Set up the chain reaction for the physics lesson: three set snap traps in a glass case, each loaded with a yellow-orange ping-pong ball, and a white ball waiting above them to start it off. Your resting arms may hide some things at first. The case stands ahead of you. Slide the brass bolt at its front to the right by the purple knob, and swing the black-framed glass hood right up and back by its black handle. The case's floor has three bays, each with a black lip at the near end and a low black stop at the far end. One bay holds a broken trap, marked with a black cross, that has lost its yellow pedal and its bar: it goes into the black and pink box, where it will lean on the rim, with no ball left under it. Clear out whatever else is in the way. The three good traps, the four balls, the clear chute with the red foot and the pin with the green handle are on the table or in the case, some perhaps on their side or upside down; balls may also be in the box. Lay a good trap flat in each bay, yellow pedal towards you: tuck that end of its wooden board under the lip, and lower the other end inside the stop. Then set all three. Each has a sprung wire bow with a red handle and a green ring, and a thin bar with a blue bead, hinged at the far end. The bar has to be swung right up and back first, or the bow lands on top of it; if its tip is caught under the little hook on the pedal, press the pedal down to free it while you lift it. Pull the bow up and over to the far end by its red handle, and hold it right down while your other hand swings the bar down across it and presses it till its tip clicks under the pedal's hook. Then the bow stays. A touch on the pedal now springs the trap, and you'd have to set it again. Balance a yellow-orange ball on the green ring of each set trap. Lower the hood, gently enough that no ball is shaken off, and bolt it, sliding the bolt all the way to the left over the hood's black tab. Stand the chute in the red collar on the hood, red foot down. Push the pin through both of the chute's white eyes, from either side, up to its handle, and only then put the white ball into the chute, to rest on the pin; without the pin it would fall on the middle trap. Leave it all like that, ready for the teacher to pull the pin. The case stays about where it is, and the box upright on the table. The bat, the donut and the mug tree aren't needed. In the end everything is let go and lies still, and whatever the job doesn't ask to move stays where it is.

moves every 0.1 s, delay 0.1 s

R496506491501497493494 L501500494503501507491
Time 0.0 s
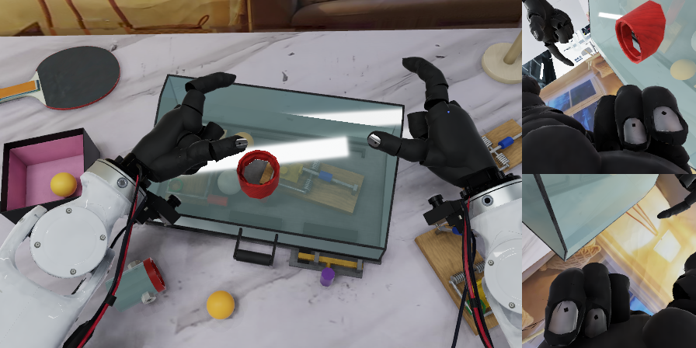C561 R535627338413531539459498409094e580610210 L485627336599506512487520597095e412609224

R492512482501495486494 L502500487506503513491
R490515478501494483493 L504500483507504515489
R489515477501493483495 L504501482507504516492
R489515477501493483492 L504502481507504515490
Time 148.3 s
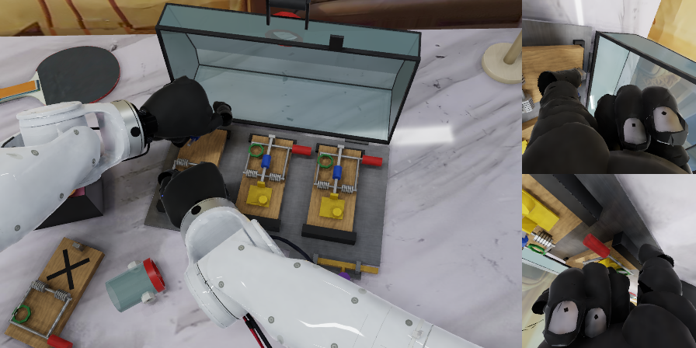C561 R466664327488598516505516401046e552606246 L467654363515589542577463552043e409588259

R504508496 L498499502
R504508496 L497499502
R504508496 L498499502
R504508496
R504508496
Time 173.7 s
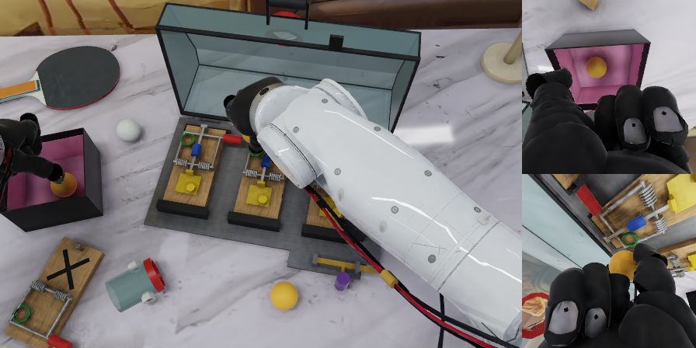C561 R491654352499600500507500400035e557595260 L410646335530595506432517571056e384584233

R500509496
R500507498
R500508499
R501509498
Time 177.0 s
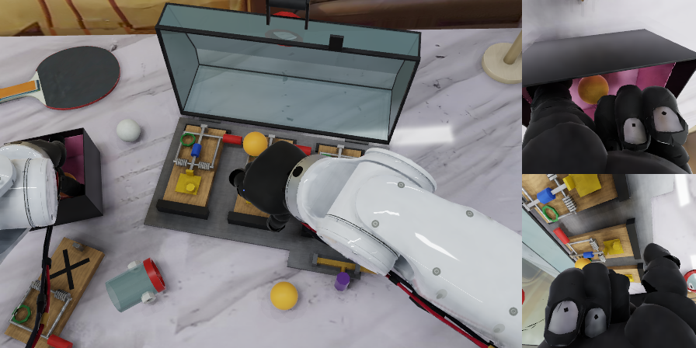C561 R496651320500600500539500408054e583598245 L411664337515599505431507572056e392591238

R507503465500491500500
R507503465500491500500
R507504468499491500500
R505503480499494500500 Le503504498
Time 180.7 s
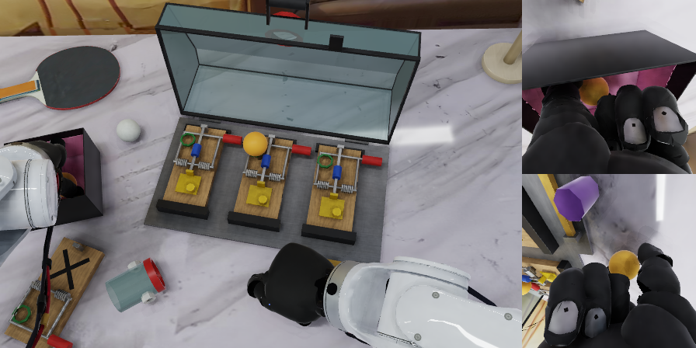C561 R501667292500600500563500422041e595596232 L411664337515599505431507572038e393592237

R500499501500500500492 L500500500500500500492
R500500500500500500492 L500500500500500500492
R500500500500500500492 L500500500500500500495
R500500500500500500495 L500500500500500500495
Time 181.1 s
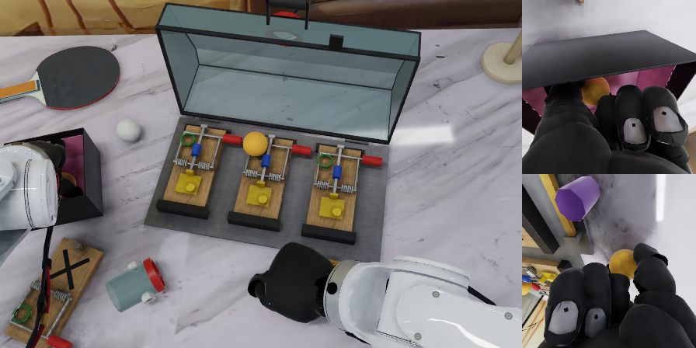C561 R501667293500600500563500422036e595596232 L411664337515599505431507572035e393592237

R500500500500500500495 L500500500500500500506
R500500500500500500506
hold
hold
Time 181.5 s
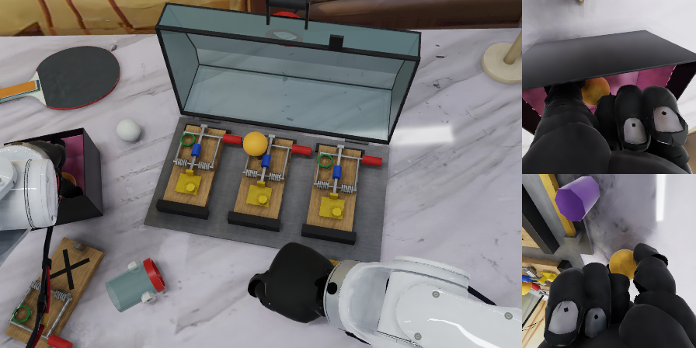C561 R501667293500600500563500422036e595596232 L411664337515599505431507572035e393592237

hold
R502484505500502500500 L500480500
R503469511500504500500 L500460500
R506473525502507501500 L500453505
R509487534502510501500 L500459505
R511495534500510500500 L501465503
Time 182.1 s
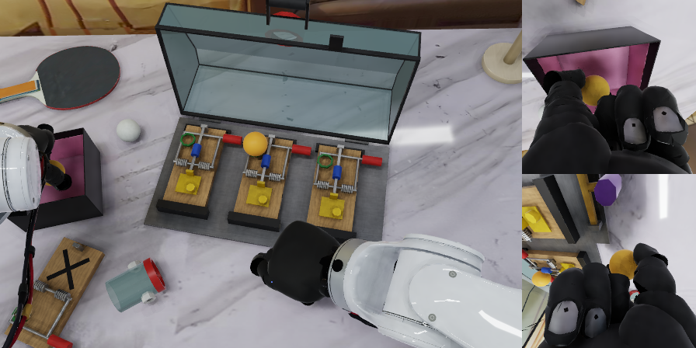C561 R503659299500600500556500417036e596595233 L411652336515599504431508572035e389587237

R510495534500510500500 L504473505502506502500
R511495536501511500500 L508480507503511503500
R510495535500511500500 L510486505503512502500
R510495535500511500500 L510490506503513502500
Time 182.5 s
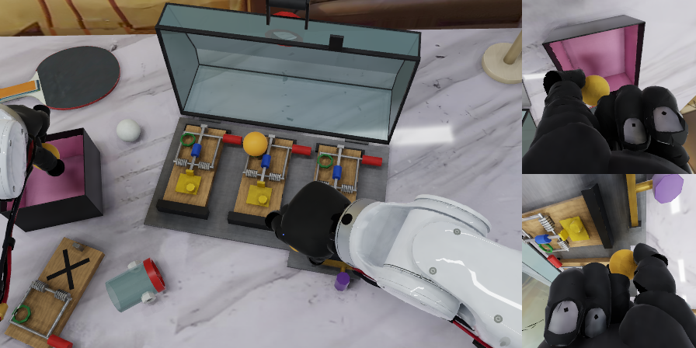C561 R508658312500600500543500410036e593595237 L413643338513599505438505579035e386584238

R510495536501511500500 L510495506503513503500
R510495534500510500500 L510498505503512503500
R510495534500510500500 L511499505503512503500
R511494536501511500500 L511500505503513503500
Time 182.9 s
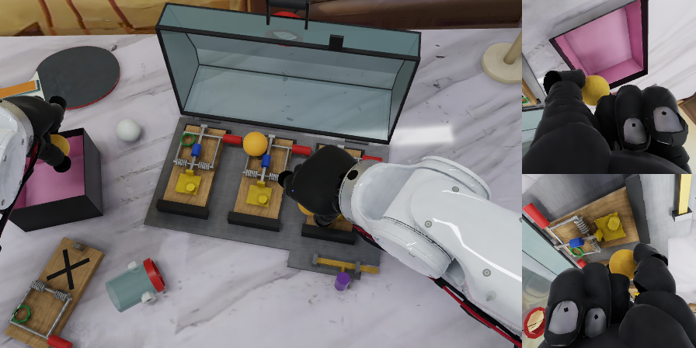C561 R512656326500600500530500405036e589596241 L417641340510599507454499589035e385582237

R510495534500511500500 L511501505502513502500
R510495534500511500500 L510501505502512502500
R510495536500511500500 L510501506503512503500
R510495535500511500500 L510501506503512503500
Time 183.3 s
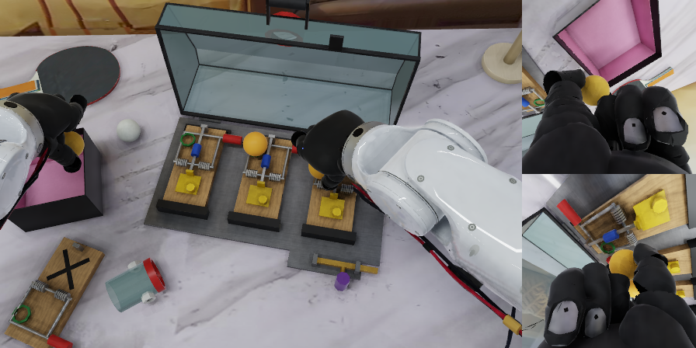C561 R517654339500600500515500401036e584596246 L422641342509599508471495596035e384582237

R506496521500506500500 L512502508503514503500
R502498507 L515503510504517504500
L517504510504519504500
L518504509504519504500
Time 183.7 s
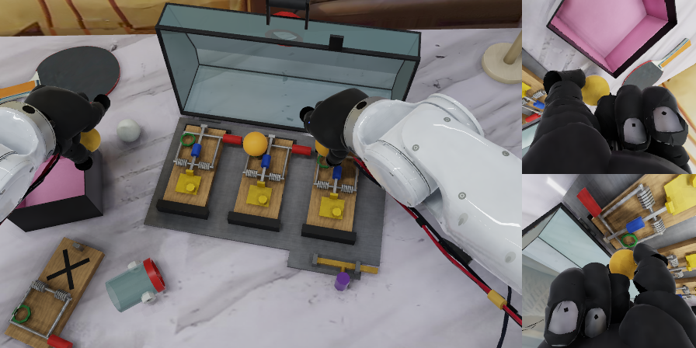C561 R519653346500600500507500400036e581595250 L428643345506599512495489599035e385582238

L517504510504518504500
L518504510503518503500
L517504510503518503500
L517503510504518504500
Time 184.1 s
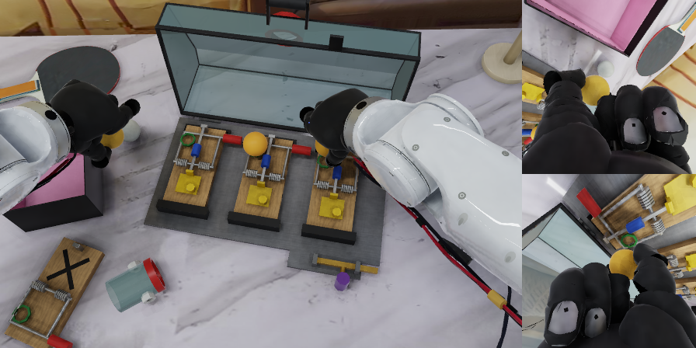C561 R519653346500600500507500400036e581595250 L436645348504599515523484596035e387582242

L517503510504518504500
L518503510504518503500
L517503511504518503500
L517503511504518504500
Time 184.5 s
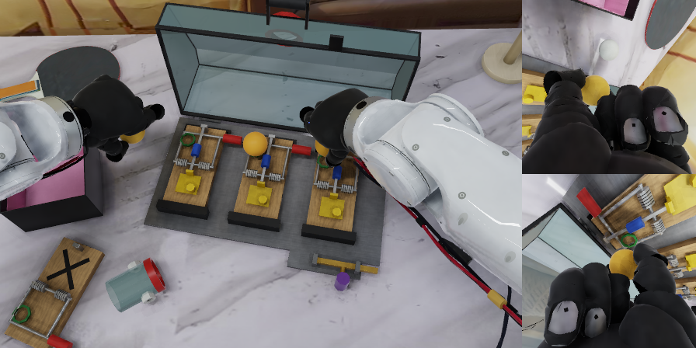C561 R519653346500600500507500400036e581595250 L443647352504598520549481585035e390582247

L517503511504518504500
L517503510504518504500
L516503510503518504500
L516502510503518503500
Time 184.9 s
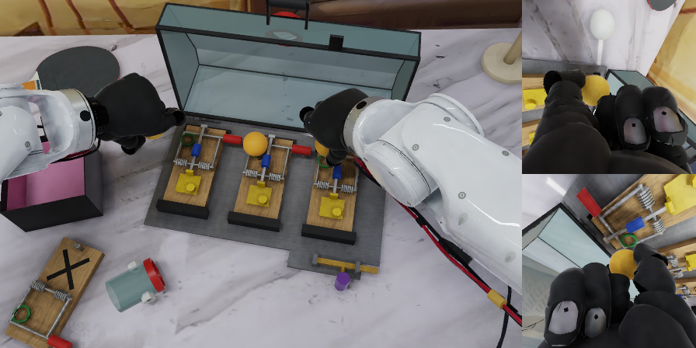C561 R519653346500600500507500400036e581595250 L450649355504597525571480567035e395581253

L509500508503510502500
L507501507502509502500
L509502506502512502500
L510500507502511502500
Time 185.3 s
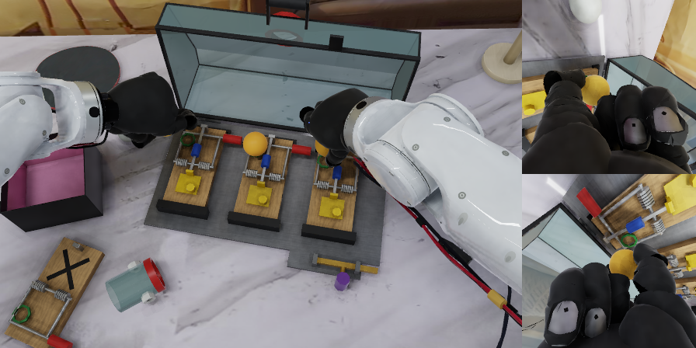C561 R519653346500600500507500400036e581595250 L455650357505596527583481552035e400580259

L505499505502506502500
L504500503501505501500
L505500503502507501500
L506500505502507502500
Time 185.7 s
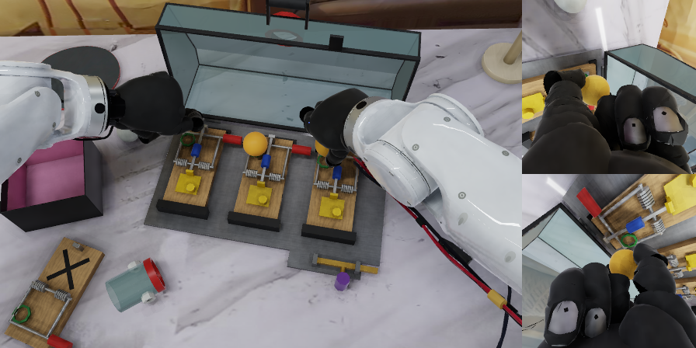C561 R519653346500600500507500400036e581595250 L457651358506596528589482542035e404578263

L507500505502507502500
L507500505502507501500
L503499503501504500500
L500499502
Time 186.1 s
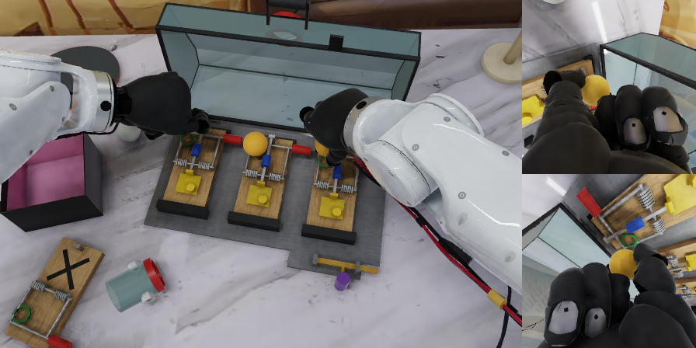C561 R519653346500600500507500400036e581595250 L460651360507595530593482533035e408577267

hold
hold
L501498500
L501498500
hold
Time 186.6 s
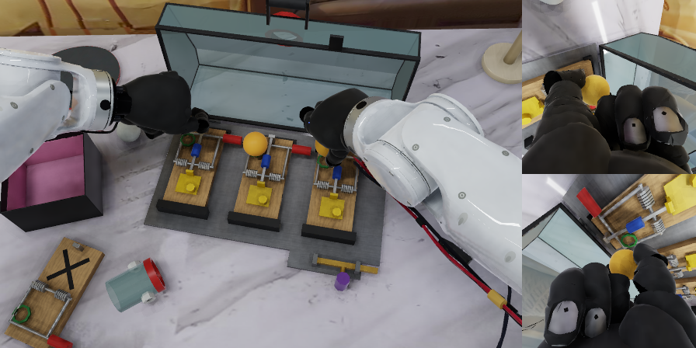C561 R519653346500600500507500400036e581595250 L460651360507595530593482533035e409577267

hold
hold
R500506499 L502505499
R500511498 L503510497
R500513497 L503513495
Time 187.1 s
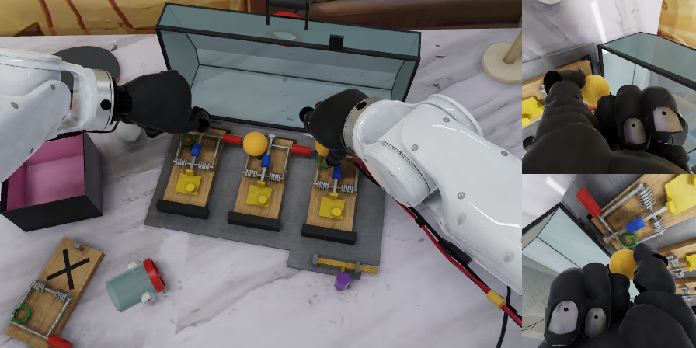C561 R519654346500600500507500400036e580595250 L460652360508595531593482533035e409577267

R500508498 L501509496
R500506499 L501507498
R500506500 L501508498
R500508499 L501510497
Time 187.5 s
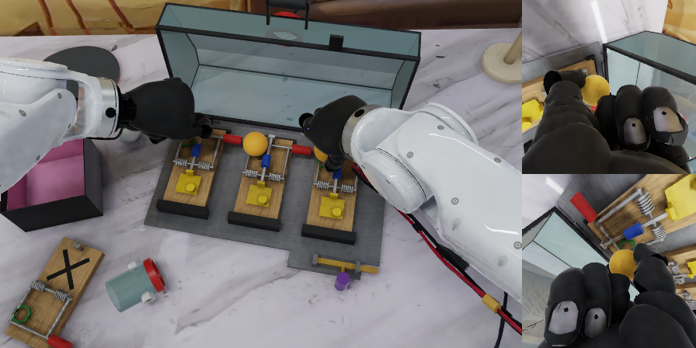C561 R519657346500600500507500400036e580596249 L461654359508595531593482533035e410579267

R500506498 L501508497
R500506498 L501507498
R500507499 L500508499
R500506499 L500507499
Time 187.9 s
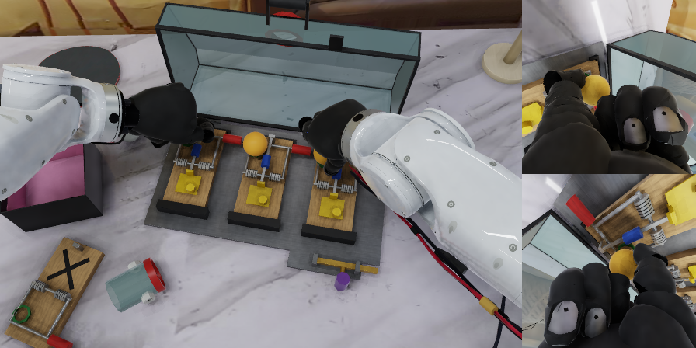C561 R519659346500600500507500400036e579597249 L461657359508595531593482533035e411579267

R500504499 L500504498
L500502498
L500502499
L500502499
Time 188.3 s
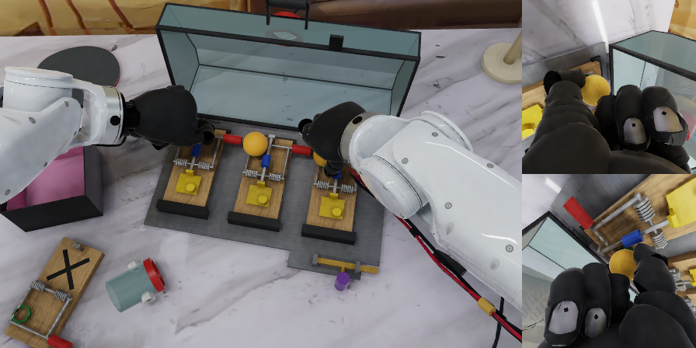C561 R519660346500600500507500400036e579597249 L461658359508595530593482533035e412580267

L500502499
hold
hold
hold
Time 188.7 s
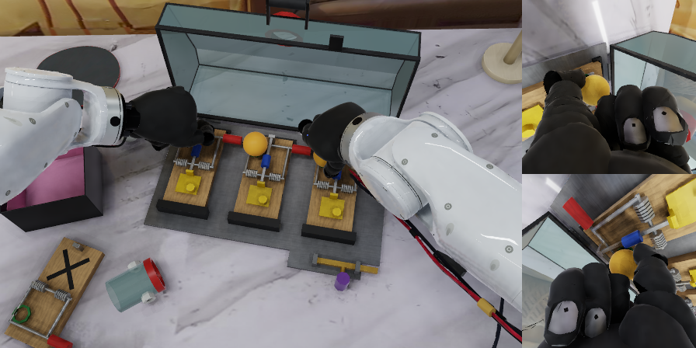C561 R519660346500600500507500400036e579597249 L461658359508595530593482533035e412580267

hold
hold
R500500500500500500514 L500500500500500500514
R500500500500500500511 L500500500500500500512
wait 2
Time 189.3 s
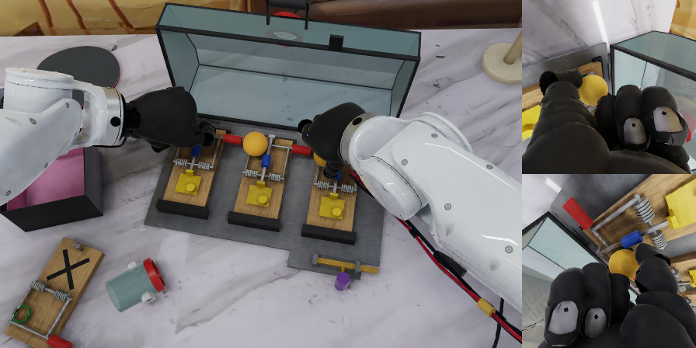C561 R519660346500600500507500400040e579597249 L461658359508595530593482533040e412580267

hold
hold
R500493500500500500514 L500493500500500500514
R500487500500500500514 L500486500500500500514
R501476501501500500507 L499475499500500500507
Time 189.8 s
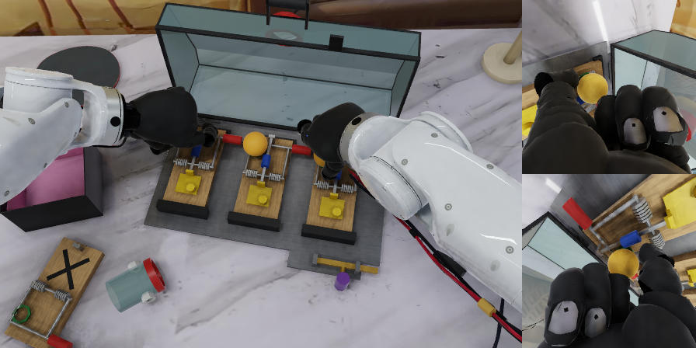C561 R519659345500600499508499400049e579597249 L461657358507595530593483533050e410579267

R501469503 L499467499
R507472500502506502500 L494473491501493497500
R514479496504511503500 L489482483500486494500
R525493487504512504500 L487496476498485494500
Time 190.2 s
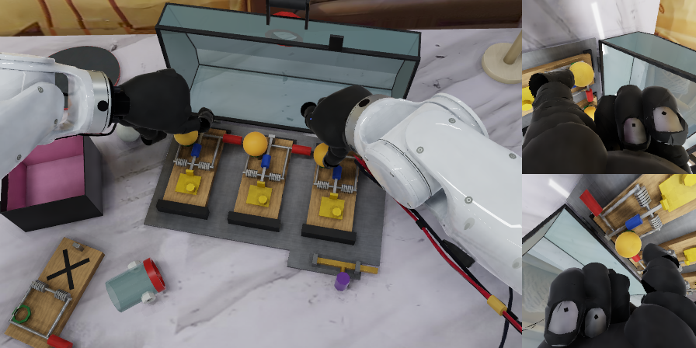C561 R521649345499600502502502400052e583596248 L459647356508595530590480540053e401577262

R530501483503513504500 L490501479498486494500
R527504485502511503500 L493502484499490496500
R525502485503511503500 L492502484499490496506
R530502484504513504500 L491501483499487494506
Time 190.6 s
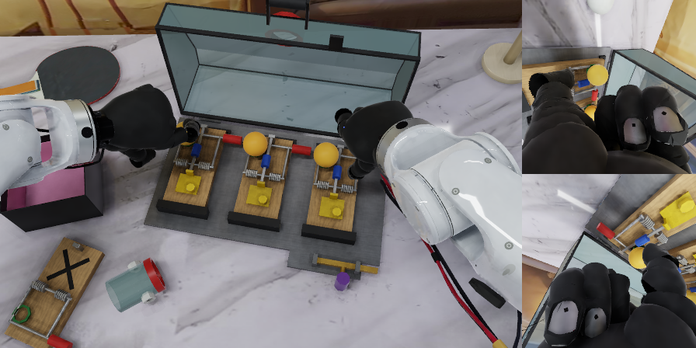C561 R531649340494600507484506401052e589597238 L455647349509595530579475556055e392580251

R526503485502511503500 L491502484499489496500
R526504484502511503496 L491503484498489496500
R529501484504513504500 L491501484498487494500
R527503485502511503500 L492502484499489496500
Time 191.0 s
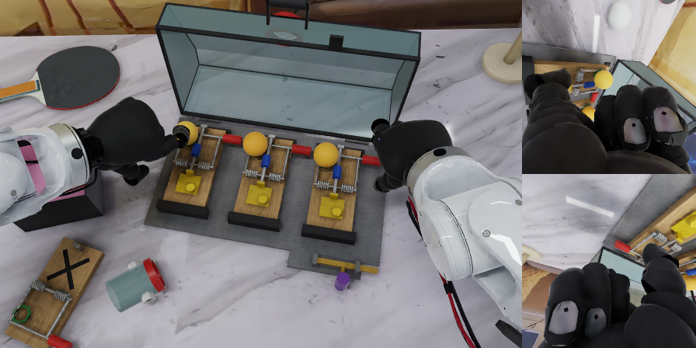C561 R542649334491599514467510406052e594598229 L451647344511595530565470570058e387580243

R526503485502510503500 L492502483499489496500
R530502484504513504500 L491501483498487495500
R527504485502511503500 L492502485498489496500
R527504486502511503500 L492502484499489495506
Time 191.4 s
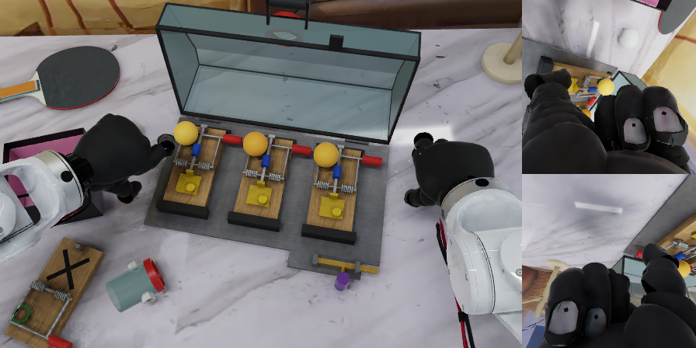C561 R553650328489597520451512414052e598597219 L447648338512595531549468581058e383580236

R531501487504514504500 L490502482499487494506
R526503488502511503500 L492503484498490496500
R527504490502511503500 L493502484498489496500
R533501493504514504500 L490501483498485494500
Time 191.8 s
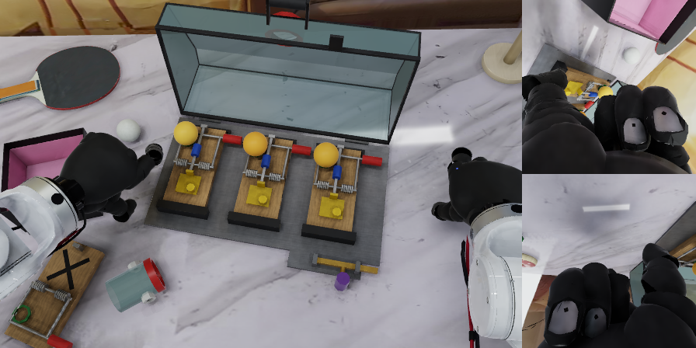C561 R564651323488596526437513424052e599597211 L443648332513594531532466588064e380579231

R526502494503511503500e492507482 L493502484498490496500
R526503497502511503495e488510484 L493502484498490496500
R532504499503515504495 L490501483498486494500
R527503500503512503500 L493502485499490496500
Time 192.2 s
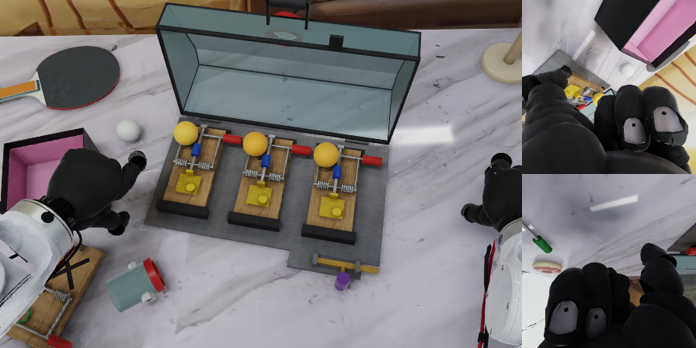C561 R575652321489594533424513436048e596600205 L439649326514594532513466593064e378578226

R526503502503511503500 L493502485499490496505
R532502505503514504500 L490501483498486494505
R526502503502512503500e483511495 L494502486498490496500
R526501504503511503500e480513496 L494502485498490496500
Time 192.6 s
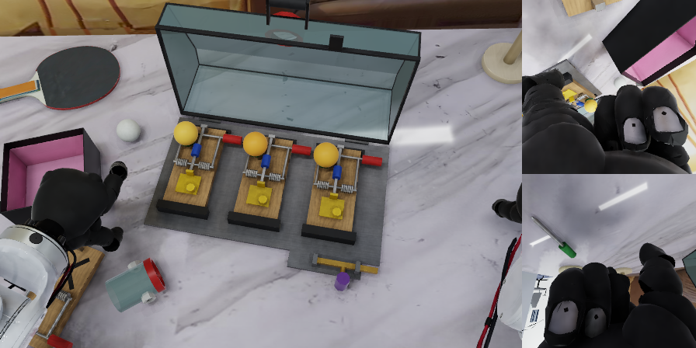C561 R586653322491592539414512451047e592603203 L435649321515593533494468594067e377577222

R531503505504514505500 L491501483499486494500
R527502504503512503500 L494501486499490496500
R527501506503512503500 L494502485498490496500
R532501508504514504500 L490501483498486494500
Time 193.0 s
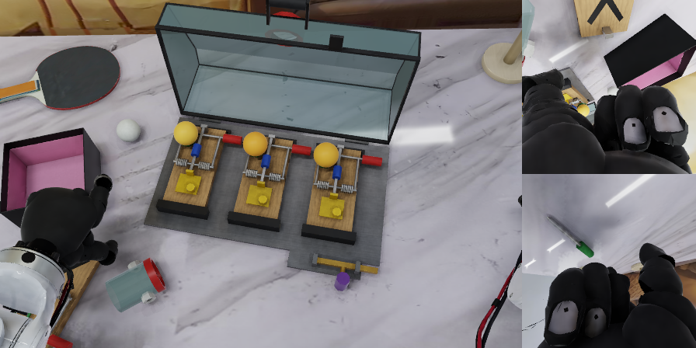C561 R597654323494590544406510466047e585607203 L432650315515593534476470593068e376577219

R527500506503511503500e481510507 L494501486499490495500
R526500506503512504500e479510509 L494501486499490496500e502506486
R532502506504515505500 L490500484499486494500e504508483
R527500506504512503500 L494502485498489495500
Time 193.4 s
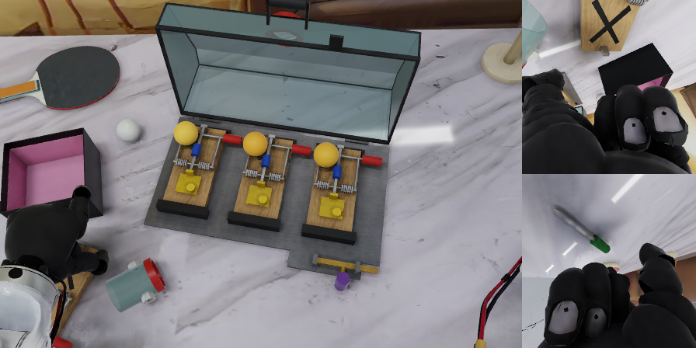C561 R608655325498587549402506484047e578611207 L428650309515592535458474587068e377578215

R524504506504512504500 L494502485498488495505
R527510506504516505500 L491501482499484493505
R519507504503511503500e480505516 L490502479499483492500
R505501503501503501500e486504507 L489502478498483492500e525528452
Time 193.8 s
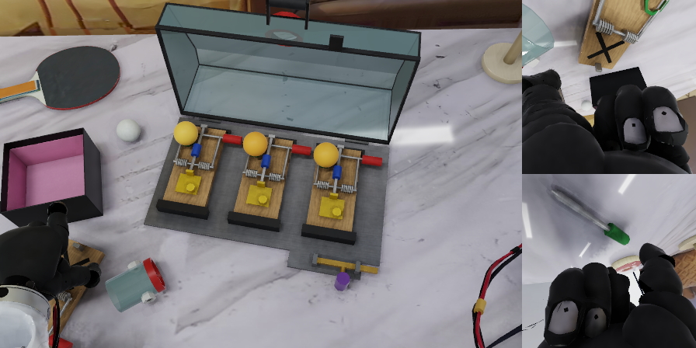C561 R618657327503585553400502502047e573613213 L424651303516592537439480577071e379581208

L487504476497481492500
L486504475497480492500
R501498501 L488503479498482492500
R501498501 L491502482499485493500
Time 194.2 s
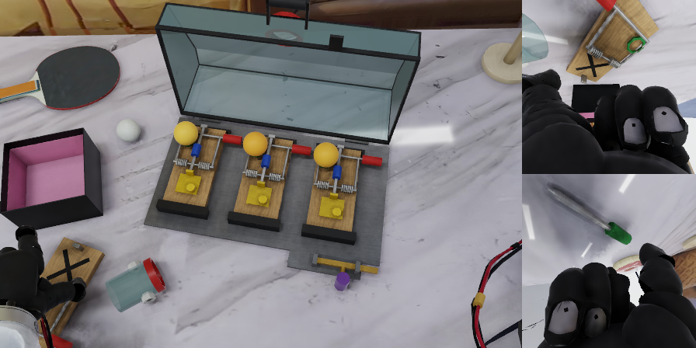C561 R619658327503585553400502503047e569614214 L418652295515591538420489559072e390591191

L492501486499488495500
Re491502501 L496501492499494496500
Re489503502 L497500494500495497500
L496499494500494498500e522508487
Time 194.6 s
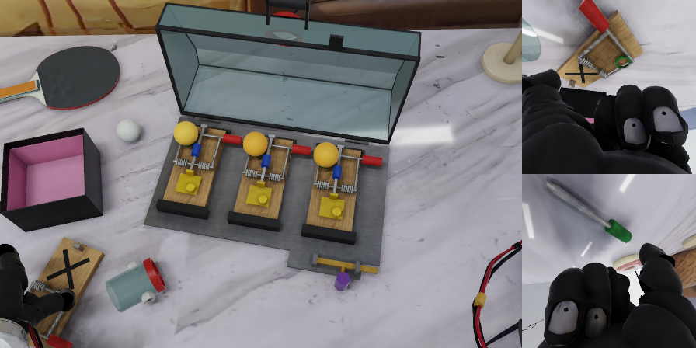C561 R619657327503584553400502503047e568614215 L415653290515591539412495547072e399595182

L496499494499494497500e525509486
L497501493499494496500
L496499494500494498500
L497500494500495498500
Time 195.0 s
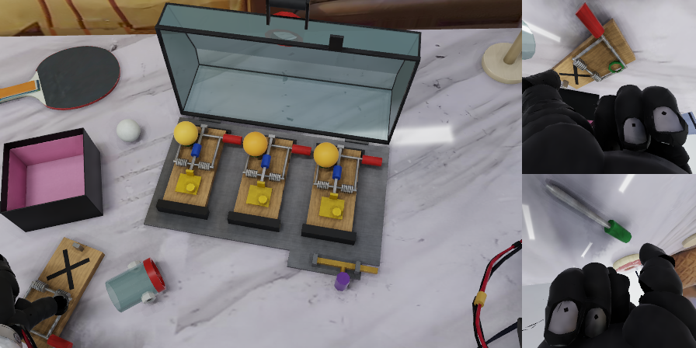C561 R619657327503584554400502504047e567614215 L413653287515591539408498540072e407598177

Re490502501 L498499497500496498500e525507490
Re491502501 L499499499e523507492
hold
hold
